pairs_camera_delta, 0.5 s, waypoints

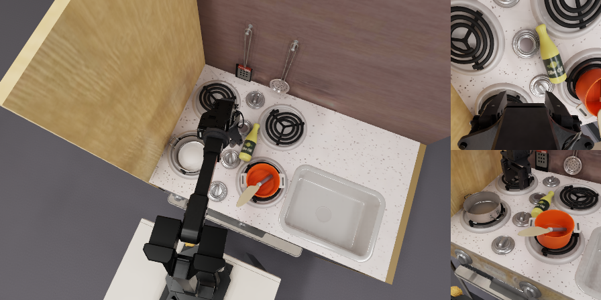R 1 -37 708, 2 26 96, 72 66 -19, 52. Camera 772, -1 -25 -97

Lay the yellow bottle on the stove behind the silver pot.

position x=+58 y=+14 z=+16 rotation rx=-1.4 ry=-6.4 rz=-21.2 grip=+1
